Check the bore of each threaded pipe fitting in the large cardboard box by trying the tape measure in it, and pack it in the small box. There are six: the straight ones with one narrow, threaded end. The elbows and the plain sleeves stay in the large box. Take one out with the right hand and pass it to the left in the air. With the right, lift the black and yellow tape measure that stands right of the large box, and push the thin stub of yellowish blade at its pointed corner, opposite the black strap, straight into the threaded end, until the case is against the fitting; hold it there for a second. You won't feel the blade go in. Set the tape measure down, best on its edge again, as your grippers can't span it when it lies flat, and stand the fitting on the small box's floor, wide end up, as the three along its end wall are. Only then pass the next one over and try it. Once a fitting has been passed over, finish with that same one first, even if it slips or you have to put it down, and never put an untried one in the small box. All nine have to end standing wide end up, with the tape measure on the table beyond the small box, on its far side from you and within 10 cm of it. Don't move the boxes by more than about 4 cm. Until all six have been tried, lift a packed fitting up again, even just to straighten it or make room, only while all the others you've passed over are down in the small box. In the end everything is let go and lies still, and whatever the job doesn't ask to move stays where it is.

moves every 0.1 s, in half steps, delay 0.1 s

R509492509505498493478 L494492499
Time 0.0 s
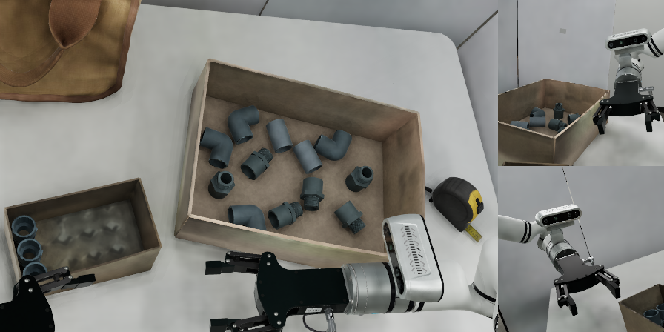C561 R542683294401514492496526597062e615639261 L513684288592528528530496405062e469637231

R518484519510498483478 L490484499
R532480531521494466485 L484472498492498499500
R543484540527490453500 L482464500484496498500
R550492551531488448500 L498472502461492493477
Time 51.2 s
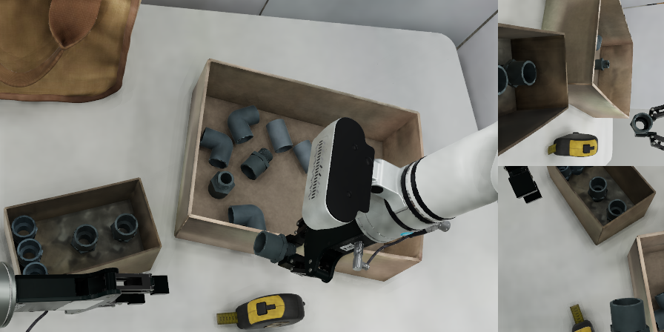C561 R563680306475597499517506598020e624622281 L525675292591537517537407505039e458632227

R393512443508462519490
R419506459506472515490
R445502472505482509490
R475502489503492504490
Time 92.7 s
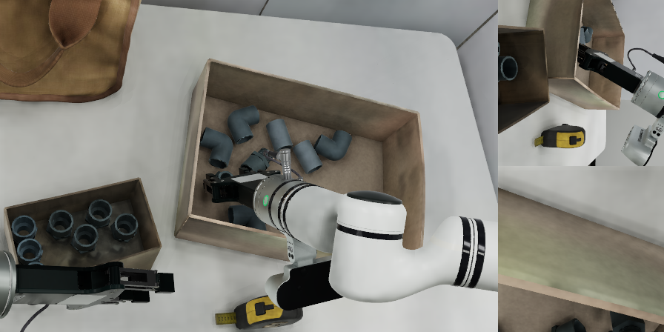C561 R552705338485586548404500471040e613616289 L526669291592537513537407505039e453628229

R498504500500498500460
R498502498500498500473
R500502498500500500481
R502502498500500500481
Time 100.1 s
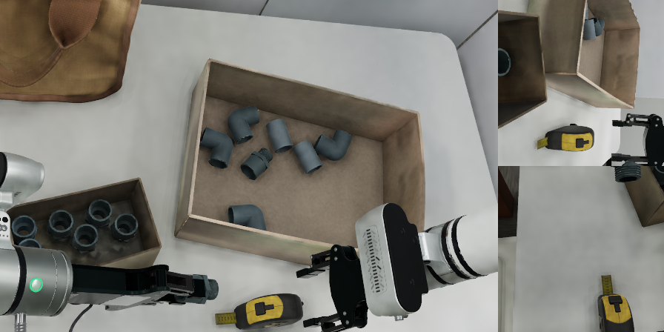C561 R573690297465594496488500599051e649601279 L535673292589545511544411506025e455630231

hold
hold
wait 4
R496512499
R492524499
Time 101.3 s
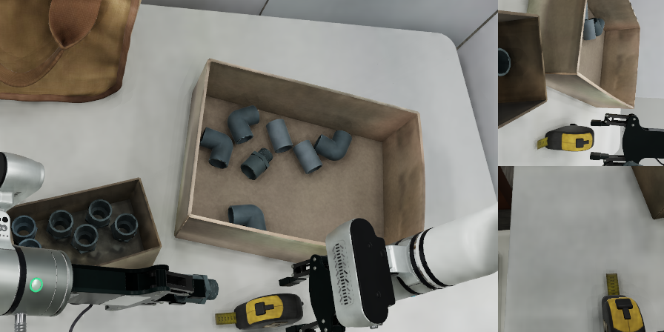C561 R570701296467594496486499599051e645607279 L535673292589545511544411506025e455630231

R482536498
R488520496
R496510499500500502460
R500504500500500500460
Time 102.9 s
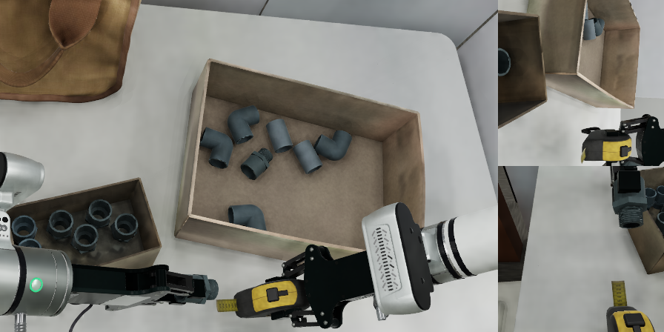C561 R563690296444583492483499599032e651609272 L535673292589545511544411506025e455630231

R483444504493502523490
R488466500496502514490
R494482503499502506490e501508492
R496490501
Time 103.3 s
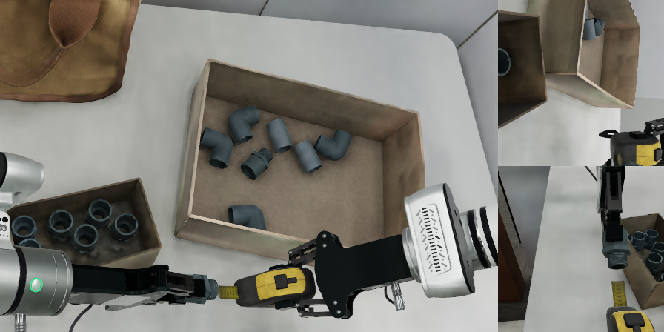C561 R560679296431571489485500599032e654610268 L535673292589545511544411506025e455630231

R496496501
R498496502
R498496502
R497496504
R499498504
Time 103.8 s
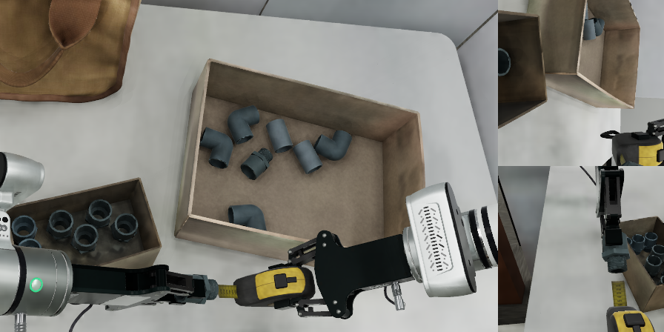C561 R559678296430571489485500599032e654610267 L535673292589545511544411506025e455630231

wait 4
R494498497500498502490
R490496497
R488494496502498502490
R488494496
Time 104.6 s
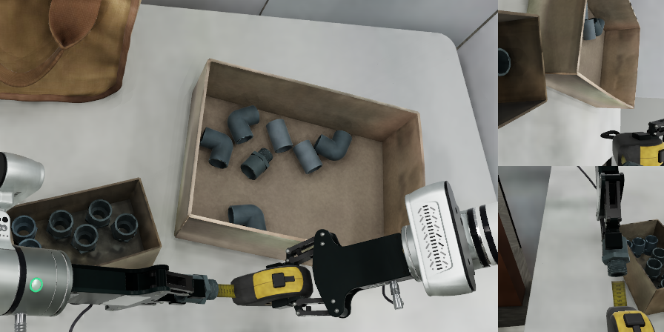C561 R558677296429570489484500599032e653611268 L535673292589545511544411506025e455630231

R486494498
R488496498
R486496496
R488496496
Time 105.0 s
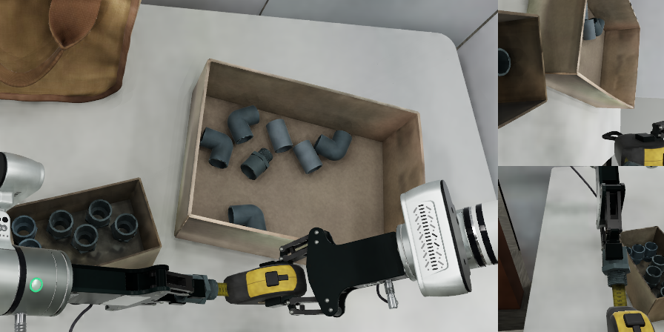C561 R556676296429569490484499599032e653611268 L535673292589545511544411506025e455630231

R488496496
R488496496
R487496494
R486496496
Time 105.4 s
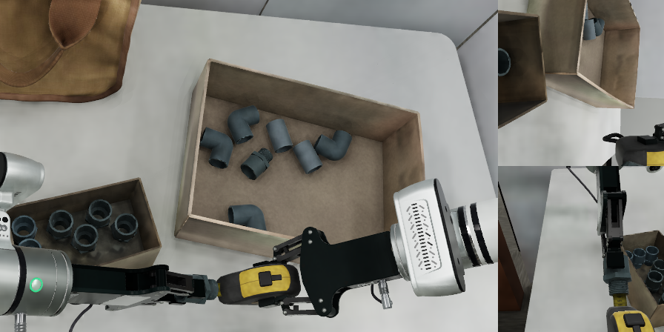C561 R554675295429570490484499599032e652611269 L535673292589545511544411506025e455630231

R488498496
R490498497
R491498495
R492498497
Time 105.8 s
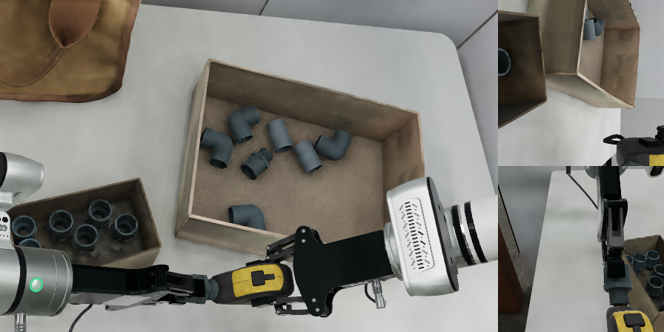C561 R552674295429570490484499599032e651610270 L535673292589545511544411506025e455630231

R490496497
R489496494
R500500500
R500500500500500500490
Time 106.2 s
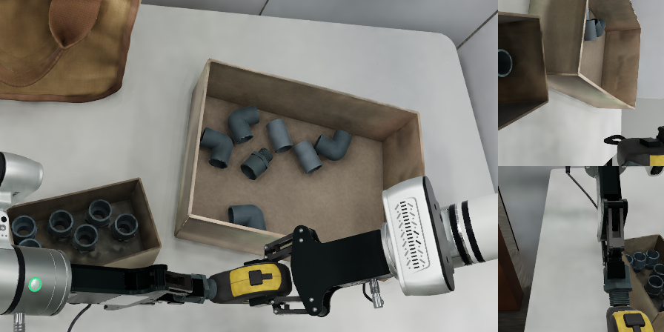C561 R551674295430570490484498599032e651610271 L535673292589545511545411506025e455630231

hold
hold
hold
hold
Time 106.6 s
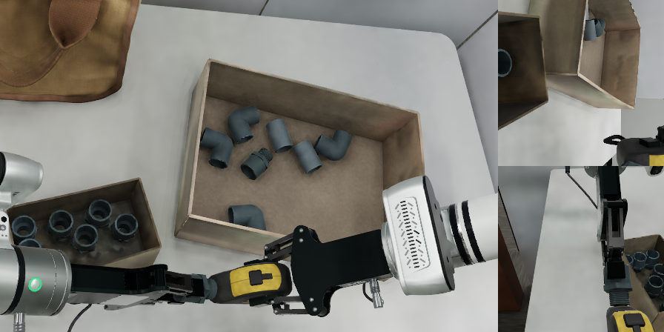C561 R551674295430570490484499599032e651610271 L535673292589545511545411506025e455630231

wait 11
R500500500
R502502500
R518510502
R532518504
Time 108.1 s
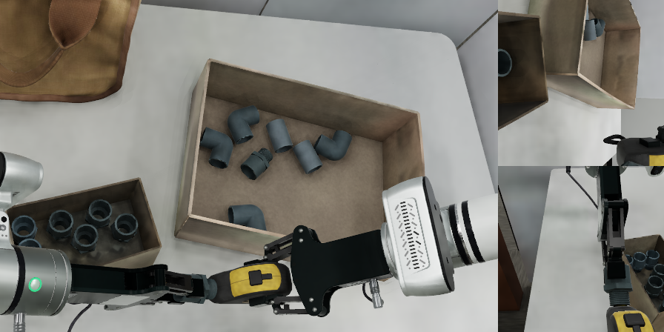C561 R551674295429570490484498599032e651610271 L535673292589545511545411506025e455630231

R548542504499504490490 L496502503499498506490
R555560507503504480490 L489506507496498512490
R552584503505502464490 L470510514494496527490
R546596502506502454490 L455512522490494543490
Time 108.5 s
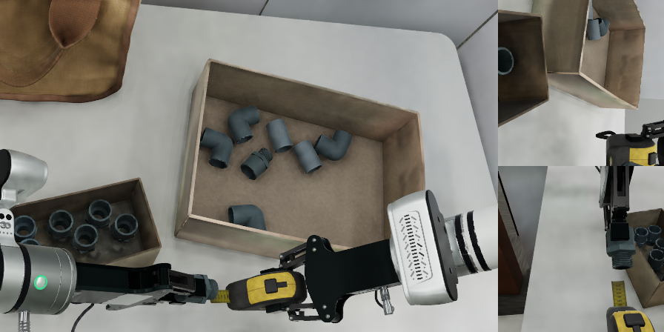C561 R559683295436577491485500599032e652610270 L534673292586550510549413509025e454628233

R534590505510498455490 L443510531491494553490
R525584505510498459490 L439514534490496557490
R516566502508498473490e457530516 L437514534492496559490
R510550503504498484490e472532500 L437514534492494559490
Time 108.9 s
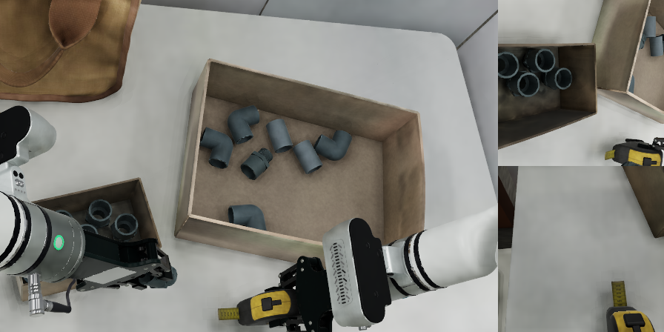C561 R566701295461592495486499599032e645611277 L524676297562578507575438520025e449619244

R508532501501500492490 L439516536492494559490
R506520501 L440518538492492559490
R508512499 L445516537494492556490
R508508501 L451514532495494554490
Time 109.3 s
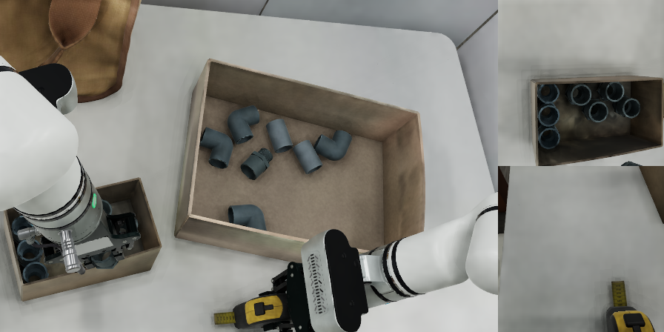C561 R566706295465594496485499599032e642615277 L512681302525597503592476530025e455608262

R508504503 L467510524497496538490
R508504503 L483504518499498524490e549494529
R508504503 L489502509498496512490e527502512
R508504503 L499500504
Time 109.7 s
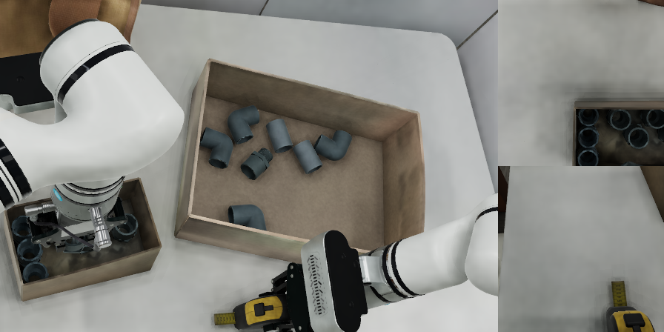C561 R566706295465594496485499599032e642615277 L505683306501600500594499533025e465604271

R506504501 L497498504
R504502501 L497498504
L497498504
L497498504
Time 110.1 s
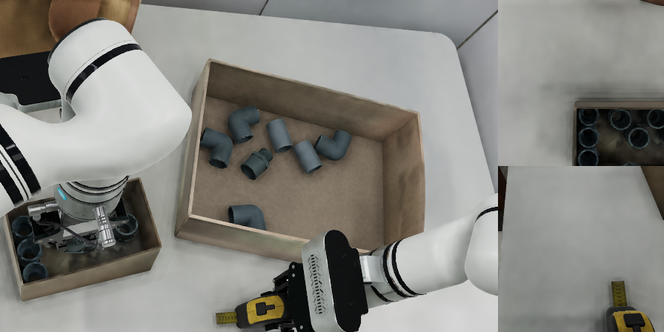C561 R567707296466594496486499599032e642615277 L505683306500600500594500533025e466604272

L497498504
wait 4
R500500500500500500515 L500514500
R500500500500500500515 L502526500
R500500500500500500513 L504554497
L507574493
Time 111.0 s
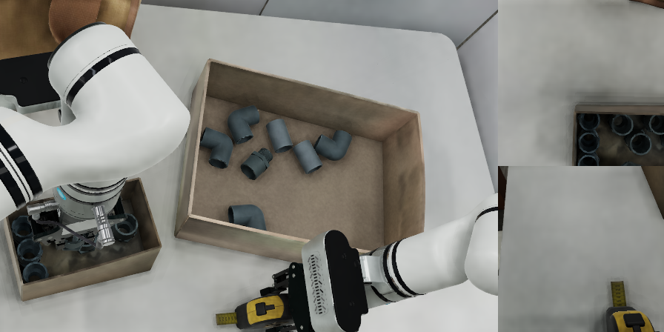C561 R567707295466594496486499599044e642615277 L505686307500600501594500534025e467606271

R506484501 L508580487
R512468502 L508576485
R519440511502498498500 L508562487
R524420515504496497500 L506550489
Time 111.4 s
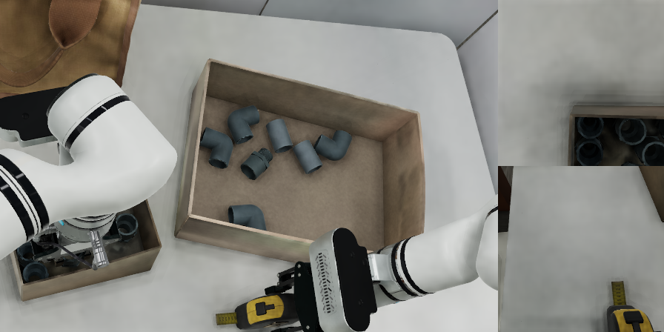C561 R568702295466594496485499599045e643612278 L506701306499600501594500534025e469612268

R518410529511488493490 L505534495
R513410536515482490490 L503524494
R503426555522476489494e479456536 L504512497500502500514
R501448571524472485500e467468538 L503506494500502500509
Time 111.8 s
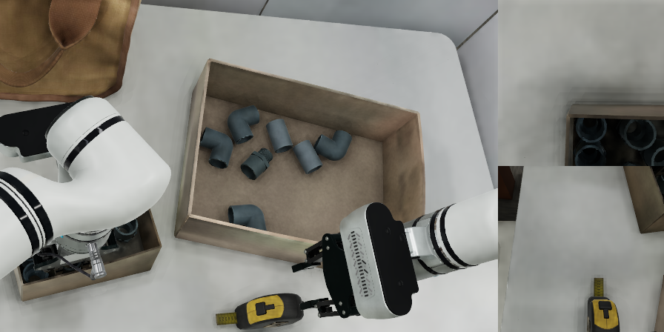C561 R571685301470596500475492597037e644601283 L506707305500600501594500534025e471615267

R498478589525470481500 L503504496500500500507e503510494
R491494600527466481500 L503502496
R491504600525464477500 L503492494
R490506602523464477500 L501480496
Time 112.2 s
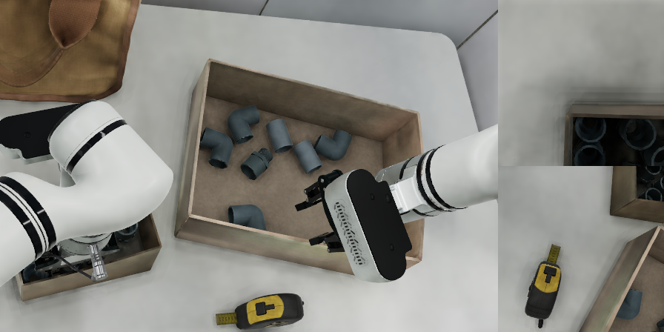C561 R571681319482598512452480586036e635597290 L506707305499600501594500534033e471615267

R487504597523466477500 L498446502
R487504593521468479500 L497418506
R485502567514474484500 L501408504503502490500
R490502543510484489500e467508506 L504410501504504482500
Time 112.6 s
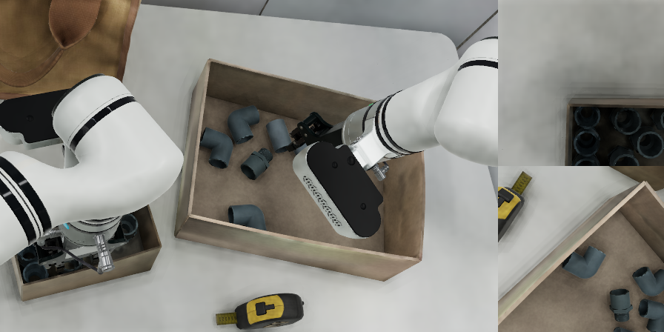C561 R570683339494597524430478568036e623595296 L508695305502600501594498533033e467612267

R494502517504492497500e484510502 L508438489504504468506
R497500506 L517464482508508455506e433530430
L518484474507506446500e436550405
L524488471507506445500
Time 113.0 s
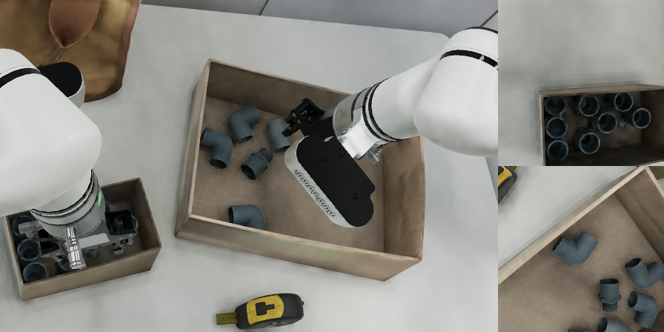C561 R569683342496596527426479564036e619595296 L512682303528596505592471526038e456613259

L526488469510504443500
L528486471512504441500
L526488471510502443500
L532486472510502443500
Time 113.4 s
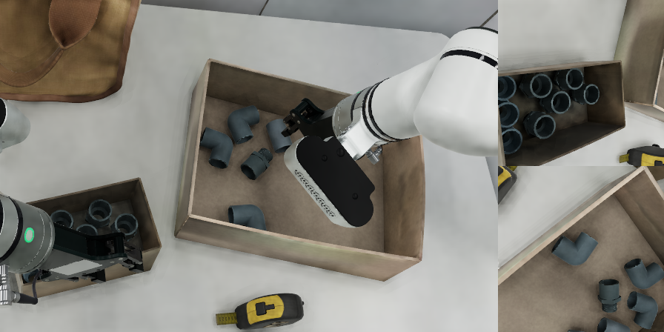C561 R569683342495596527426479564036e619595296 L518679298564576509574435515039e450622241

L534482474512502443500
L532482474509502445500
L525486479506502458500
L520490487504502472500
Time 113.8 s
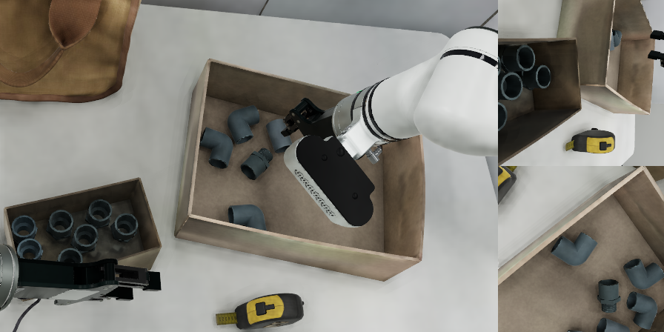C561 R569683342495596527426479564036e619595296 L523676293588546512546411506039e454629231

L513492496504500486500
L506496499
hold
hold
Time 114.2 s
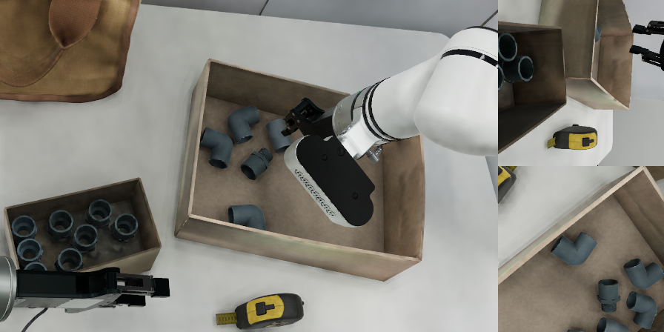C561 R569683343495596527426478564036e619596296 L526675292592538512538407504039e456630231

hold
R499514504
R499530508
R496564512
R496590516
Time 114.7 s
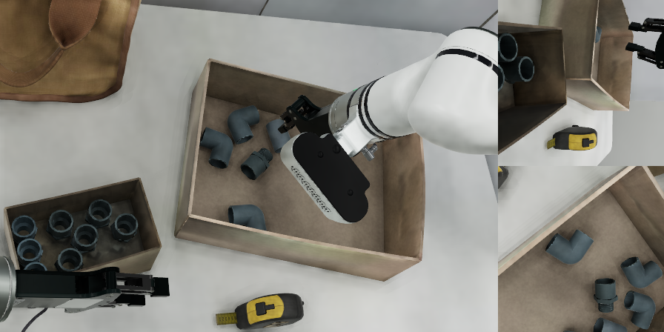C561 R568686345495596528426477564036e617598296 L525675292592538513537407505039e456630231

R494598513
R490594513
R491578509
R490562503
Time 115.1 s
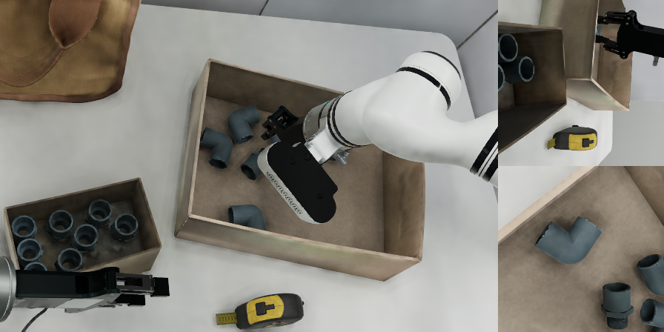C561 R569704350495596528427478564036e610606294 L525675292592538513537407505039e456630231

R490538499
R492522497
R492510497500498500464
R495504495500500500464
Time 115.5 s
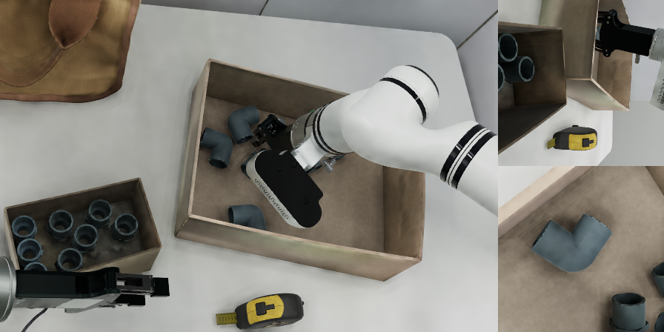C561 R568711351495596527426478564030e605610292 L525675292592538513537407505039e456630231

R497502496500500500476
R498502498500498498481
R500504498500498498481
R501504496498498500481
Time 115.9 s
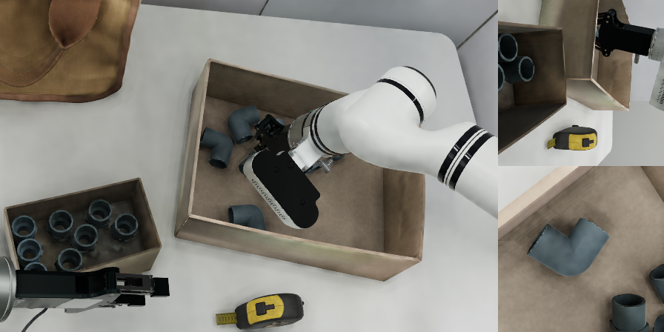C561 R567711351495596528426478564019e605610292 L525675292592538513537407505039e456630231

R503484494
R503464492
R507424493500506500490
R513394492496510501490
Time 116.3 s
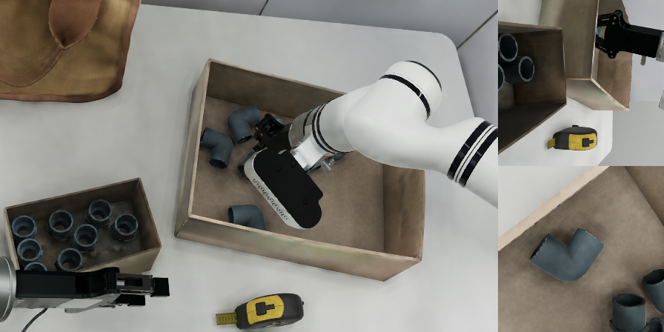C561 R566706348494596526427478564019e608607293 L525675292592538513537407505039e456630231

R506384483493516507490
R500388472488526511490e537460509
R480424439484530512490e522486501
R465456415482532512490
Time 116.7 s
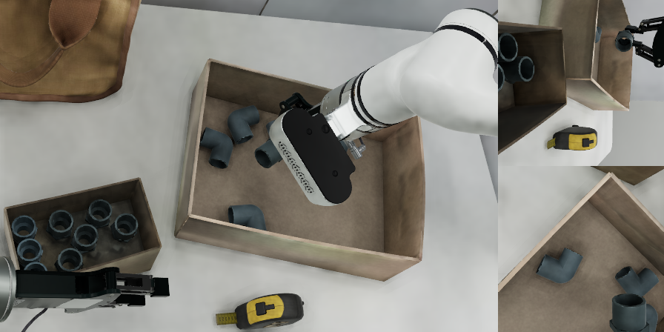C561 R565684342492598521439479576019e615599296 L525675292592538513537407505039e456630231

R448480390480530513490
R443486385482530514490
R441500381480528511490
R439506381478528511490
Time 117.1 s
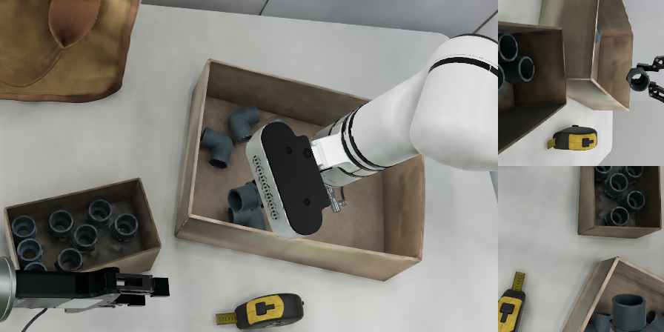C561 R555680321486598511462485591019e616601295 L525675292592538513537407505039e456630231

R439510383478528511490
R441512387481528509490
R457510417485518506490e472544482
R471508444489510505490e480536483
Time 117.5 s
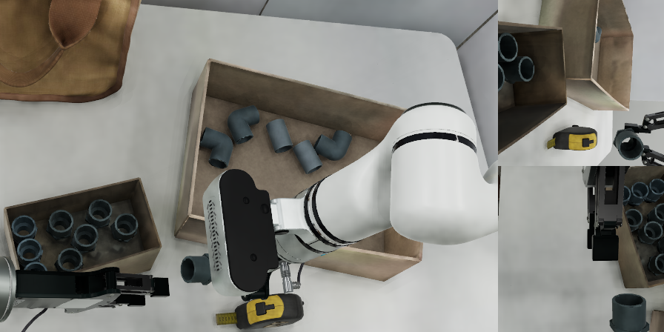C561 R543681299480598500484496599019e612607293 L525675292592538513537407505039e456630231

R485504474496506503490
R493502489
hold
hold
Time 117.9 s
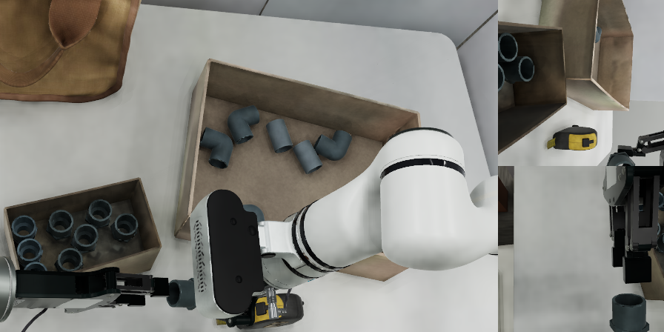C561 R541682294479598498487499599019e610611292 L525675292592538513537407505039e456630231

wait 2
L506504501
L514508500498502500500
L526512501
L534516505500504498500
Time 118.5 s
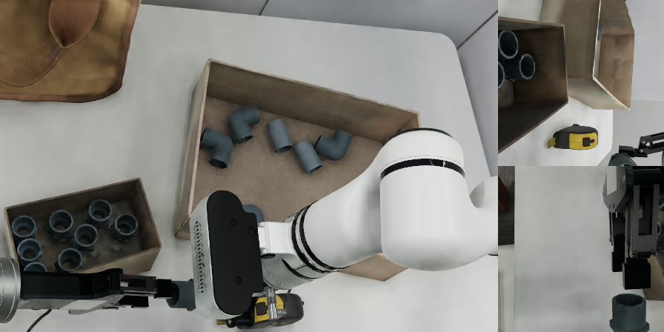C561 R541682294479598498487499599019e610611291 L527676292592538512537407505039e457631231

L536514505
L532512504
L524508503
L516506502
